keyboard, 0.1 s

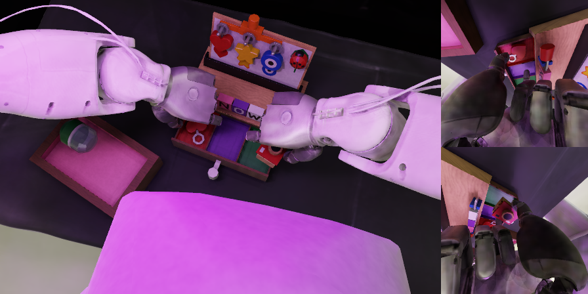R 103 677 199, 4 100 8, 82 1 -58, 41, tips -52 -70 200, -49 -123 200, -26 -77 97, -6 -78 92, 12 -86 82. L -51 708 265, -2 98 18, 99 -1 14, 51, tips -52 67 197, -50 130 198, -27 81 95, -5 83 90, 13 89 80. Camera 794, 0 96 28, 100 0 0

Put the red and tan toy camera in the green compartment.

R> a7 f10 w6 i1 q4 l1 x41
